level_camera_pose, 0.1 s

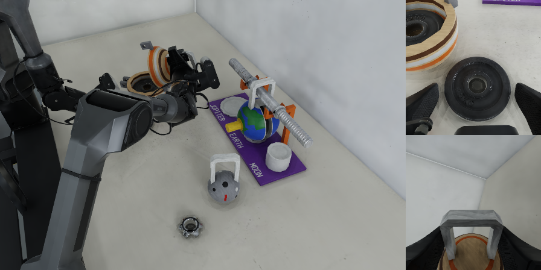R -57 513 795, -1 8 100, 30 95 -8, 62. L -216 640 713, 67 66 34, 45 0 -90, 98. Camera 669, -1 71 71, 100 1 0
R486628449499508600530595492062 L446660428567566534545500410098

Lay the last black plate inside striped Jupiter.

R486628449499508600530595492021 L448661429568566533544499410100
